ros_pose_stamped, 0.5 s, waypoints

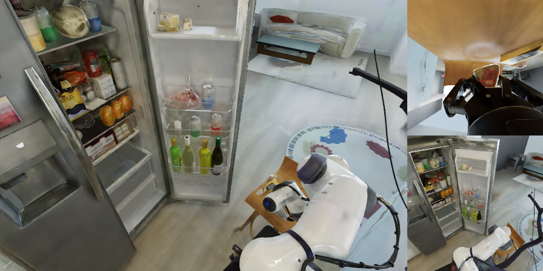R 246 -648 670, 4 -84 -55, 100 6 -2, 59. Camera 33 238 1756, 55 -51 -66, -68 -74 0
pose: {position: {x: 0.2464, y: -0.6478, z: 0.6701}, orientation: {x: 0.599, y: 0.644, z: -0.335, w: 0.339}}
gripper: {position: 0.0593}

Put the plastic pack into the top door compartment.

pose: {position: {x: 0.2825, y: -0.6250, z: 0.8578}, orientation: {x: 0.565, y: 0.704, z: -0.278, w: 0.329}}
gripper: {position: 0.0201}
